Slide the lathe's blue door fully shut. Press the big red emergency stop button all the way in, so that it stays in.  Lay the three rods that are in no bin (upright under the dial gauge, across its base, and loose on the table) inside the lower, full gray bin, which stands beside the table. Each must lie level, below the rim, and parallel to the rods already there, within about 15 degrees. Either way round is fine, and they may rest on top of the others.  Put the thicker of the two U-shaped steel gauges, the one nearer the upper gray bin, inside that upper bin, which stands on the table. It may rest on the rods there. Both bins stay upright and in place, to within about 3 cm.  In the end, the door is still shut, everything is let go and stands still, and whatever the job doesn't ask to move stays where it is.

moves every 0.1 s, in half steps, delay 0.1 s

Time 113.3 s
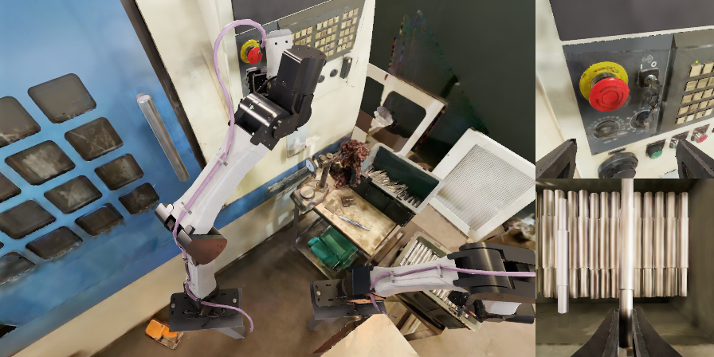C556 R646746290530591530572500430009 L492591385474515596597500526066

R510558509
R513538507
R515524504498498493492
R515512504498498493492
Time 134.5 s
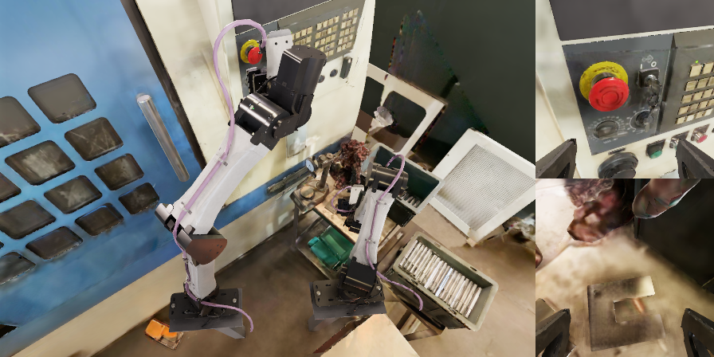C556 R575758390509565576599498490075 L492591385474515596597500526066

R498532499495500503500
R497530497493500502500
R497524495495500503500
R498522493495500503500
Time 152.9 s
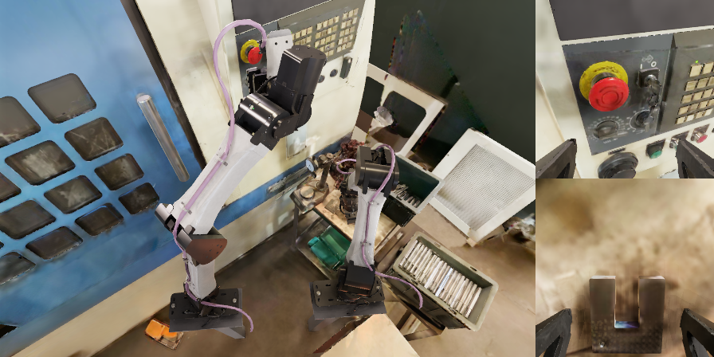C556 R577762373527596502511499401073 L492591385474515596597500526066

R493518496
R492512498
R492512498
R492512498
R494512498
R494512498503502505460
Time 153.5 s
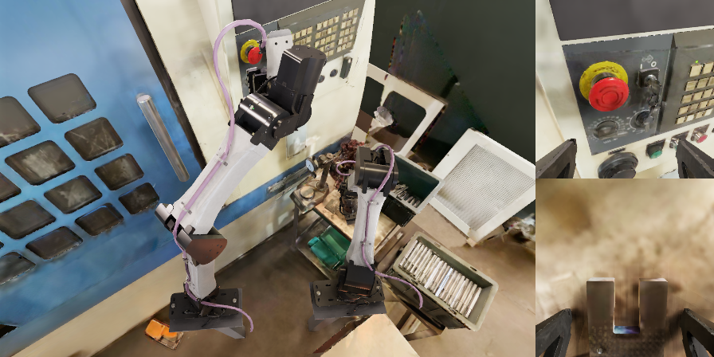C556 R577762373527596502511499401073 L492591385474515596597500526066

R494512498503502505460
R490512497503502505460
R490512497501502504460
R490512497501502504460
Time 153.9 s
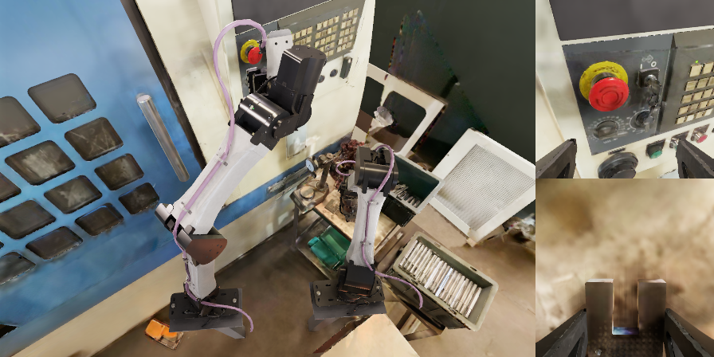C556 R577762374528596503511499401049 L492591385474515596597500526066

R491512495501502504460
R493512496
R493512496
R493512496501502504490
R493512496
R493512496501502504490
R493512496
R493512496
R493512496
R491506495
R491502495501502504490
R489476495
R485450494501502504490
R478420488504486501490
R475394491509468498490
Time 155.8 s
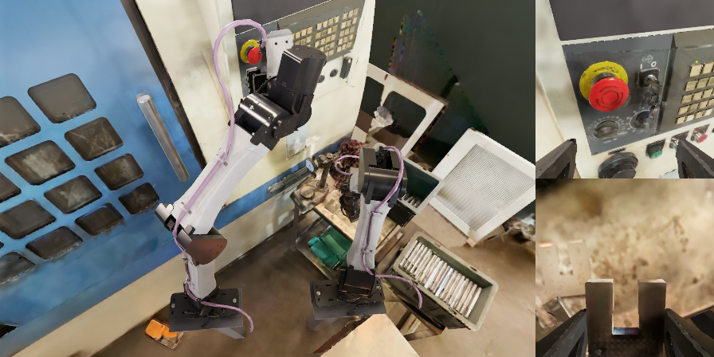C556 R575744369528595511541499409049 L492591385474515596597500526066

R534372542502406499490
R533370540501404498490
R536378551500400500490
R540382558499398502490
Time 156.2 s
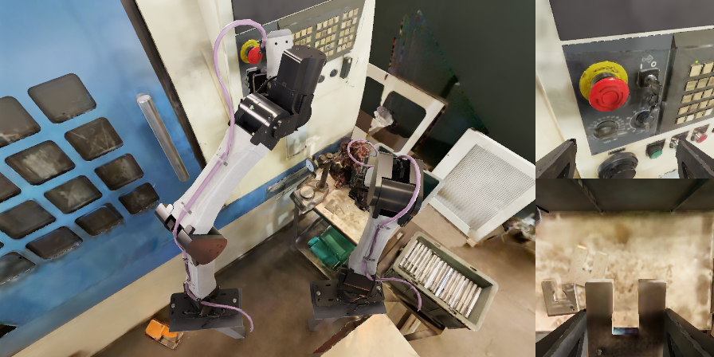C556 R583727374522595521574497433049 L492591385474515596597500526066

R549402565501398502490
R553420566501398504490
R553452566500396506490
R550482563496396507490
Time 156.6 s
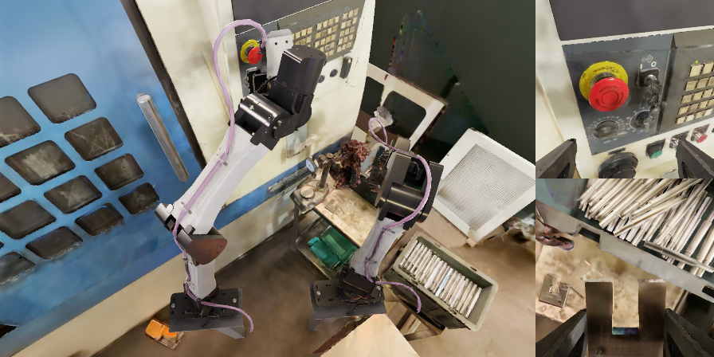C556 R596714385513595528596495471049 L492591385474515596597500526066

R543498557497396510490
R541498556500396508490
R538498558504398507490
R537502555506400508490
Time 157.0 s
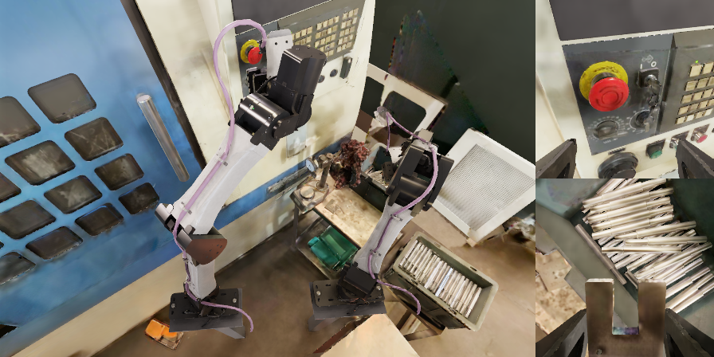C556 R608718394500597525598495518049 L492591385474515596597500526066

R529520547506406508490
R523536539506412510490
R506548524503430511490
R496552515505448514490
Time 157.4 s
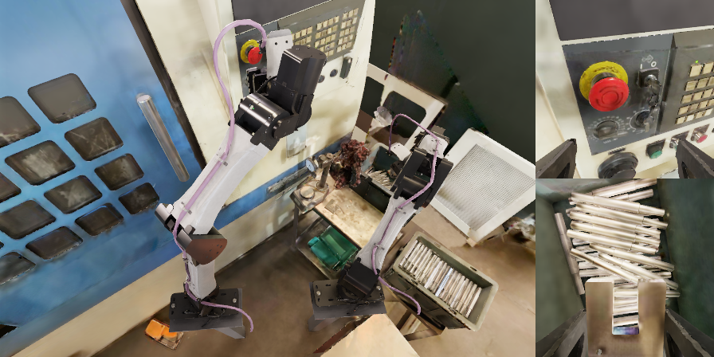C556 R618727402492597523583494555049 L492591385474515596597500526066

R482536506505466514490
R481518507507480512490
R486496513510488511490
R489482518512494509490
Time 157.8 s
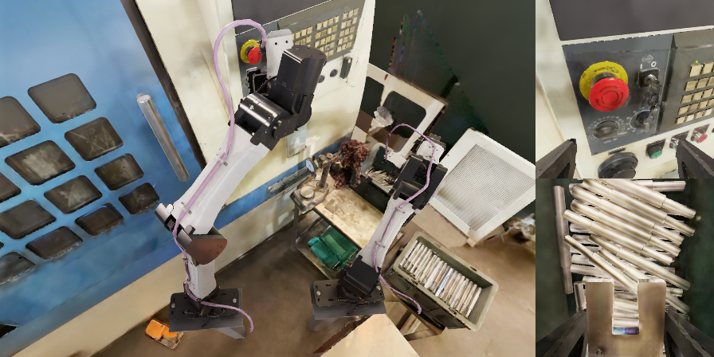C556 R617735400486597518575498566049 L492591385474515596597500526066

R491478518512496509490
R490478516512498509490
R490478516512498509490
R490478516512500509490
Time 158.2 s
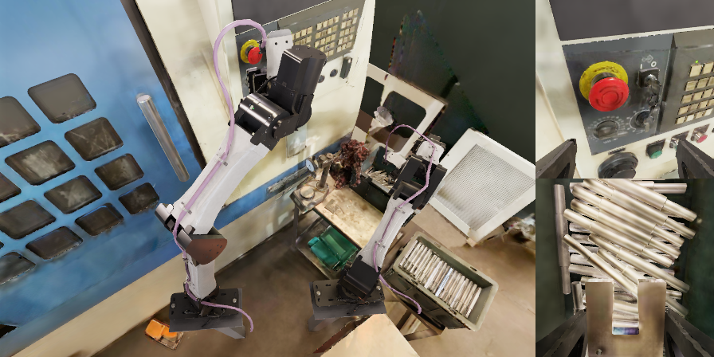C556 R617736401486597519574498567049 L492591385474515596597500526066

R490478516510500509490
R490480516510500509490
R488478515510500509490
R488478513510500511490
R488478513510500511490
R488478515510500509490
R488478515510500509490
R488480513510500511490
R488480513510500511490
R488478513510500509490
R488478515510500509490
R488480513510500511490
R488478513510500511490
R488478513510500509490
R488478513510500509490
R488478513510500511490
R488480513510500511490
R488478513510500511490
R488478513510500511490
R488480513510500511490
R488478513510500511490
R488486515510500511490
R488492515510500511490
R485516517510500511490
R486536521510500509490
R486550521512500509490
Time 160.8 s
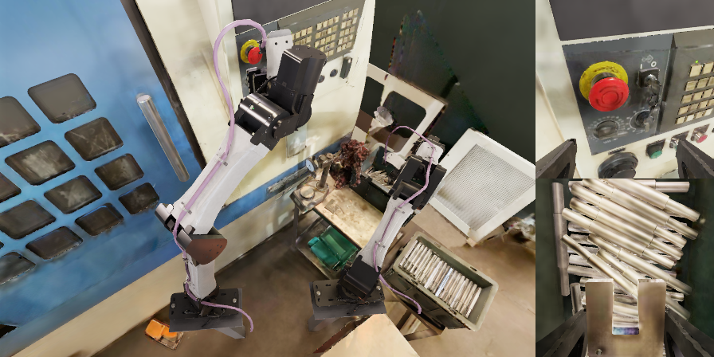C556 R617738401486597519574498567049 L492591385474515596597500526066

R485560519510500509490
R483552516510500511490
R485540517510500511490
R487522517510502509490
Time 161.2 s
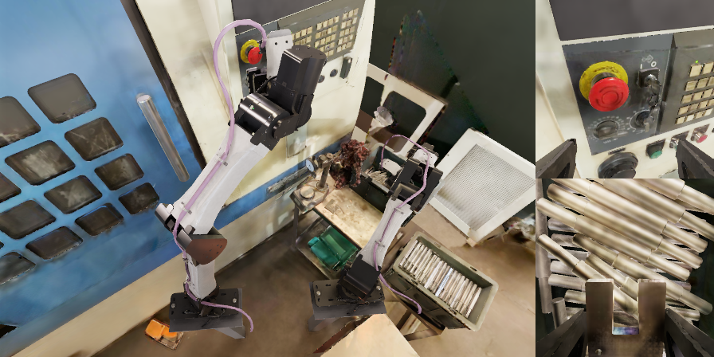C556 R617750401486597518574498567049 L492591385474515596597500526066

R490508522512502509490
R490496522513502507490
R489496520512500509490
R487492517510500511516
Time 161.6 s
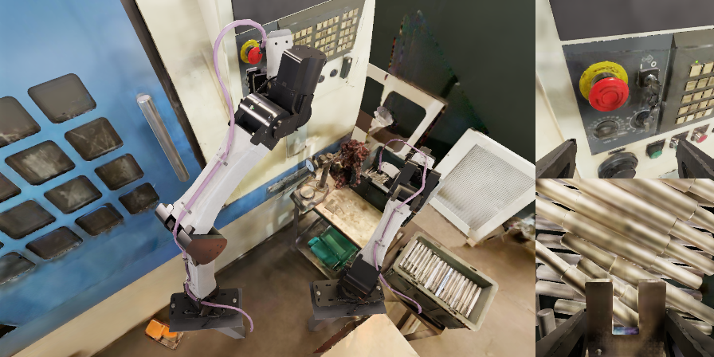C556 R617753401487597520574496567049 L492591385474515596597500526066

R484492514508500510516
R484490514508500510515
R484490514508502510500
R486488515508502510500
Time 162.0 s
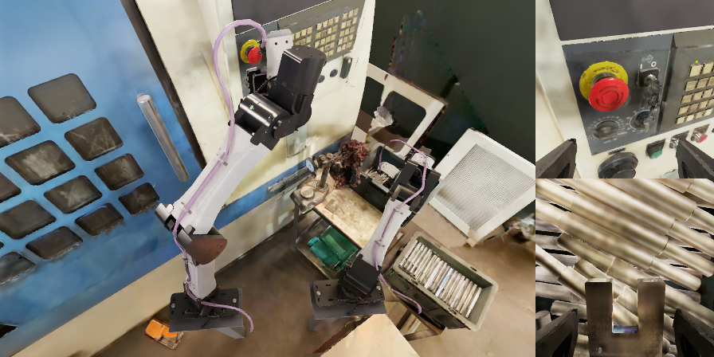C556 R617753402487597520574496567063 L492591385474515596597500526066

R486490513508500510500
R484484512508500510500
R484478512508500510500
R484452512508502510500
R484424512508502510500
R483384508507500512500
R483346508510500511500
R480320499510500509500
R474314487510500509500
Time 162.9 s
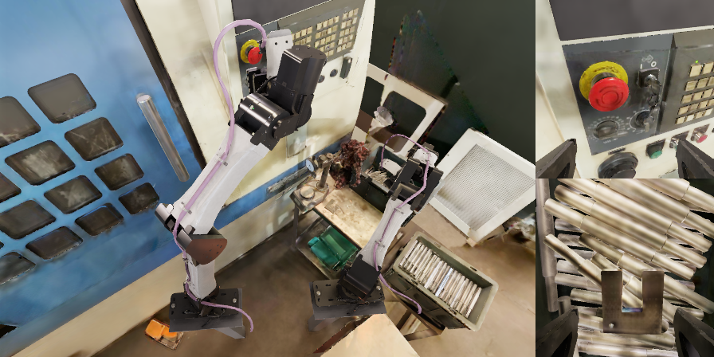C556 R617741401486597519574497567063 L492591385474515596597500526066

R457330466508500510500
R447350451507500512500
R441364443505500512515
R446368446508500510515
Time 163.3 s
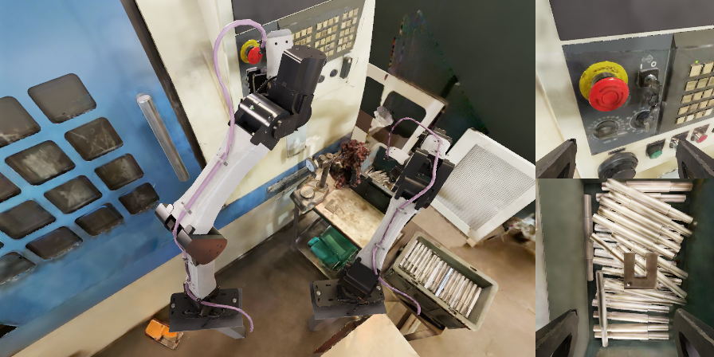C556 R611719394486597519574498568070 L492591385474515596597500526066

R451378452510500509515
R451390452510500509508
R453418459510500509508
R455440465508500508500
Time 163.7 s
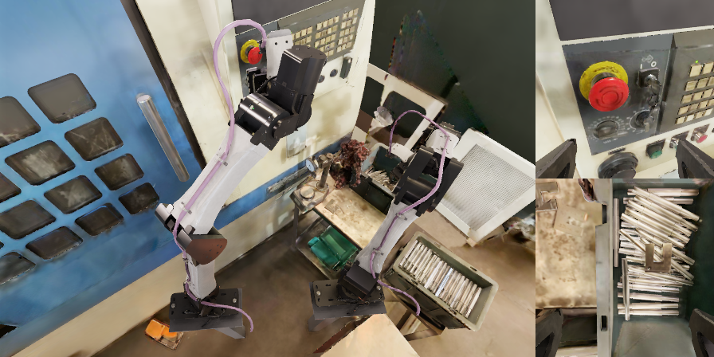C556 R606705386486597520574497567087 L492591385474515596597500526066

R464458480508500510500
R473466491510500509500
R479468501511500507500
R481466503511500507500
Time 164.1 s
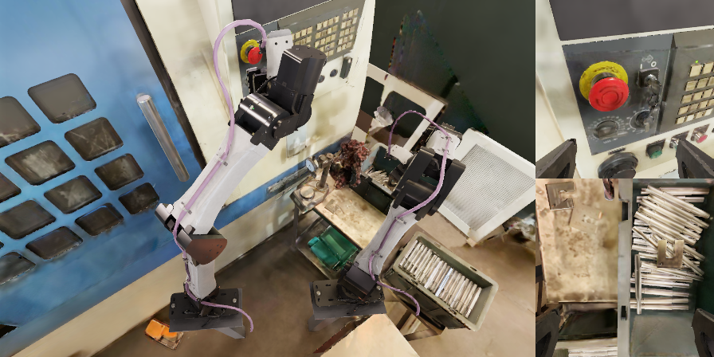C556 R603704382485597518574499568088 L492591385474515596597500526066

R486462507513500507500
R485462509513500506500
R485462509513500506500
R485462509513500506500
R485462509513500506500
R485462509513500507500
R488468507511500507500
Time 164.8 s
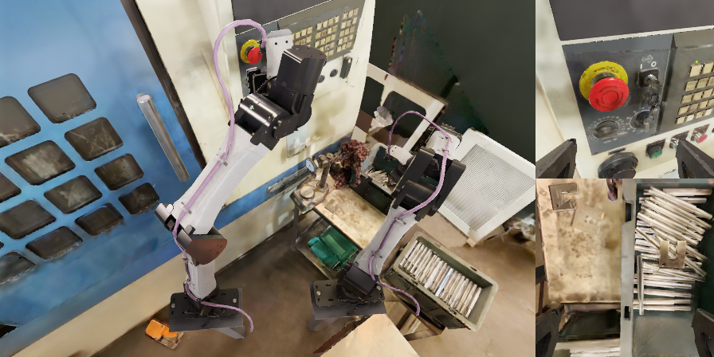C556 R603702383485597521574497568088 L492591385474515596597500526066

R491480504507500506500
R492492500
R492492498
R494494498
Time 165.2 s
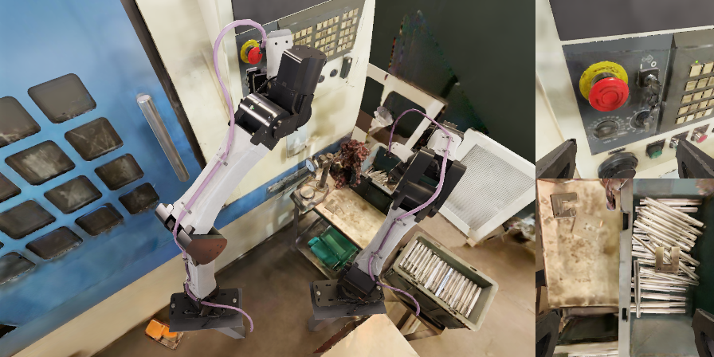C556 R602701383484596523574496568088 L492591385474515596597500526066

R494494498
R494492498
R494492498
R494494498
R494494498
R494494498
R494494498
R494494498
R494494498
R494494498
R496494499
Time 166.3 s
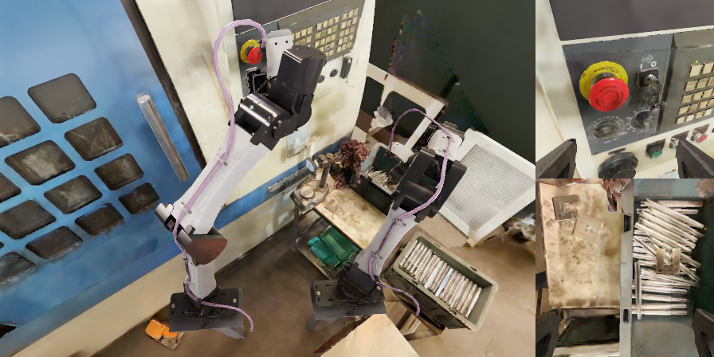C556 R602700383482596523574497567088 L492591385474515596597500526066

R498496499
hold
hold
hold
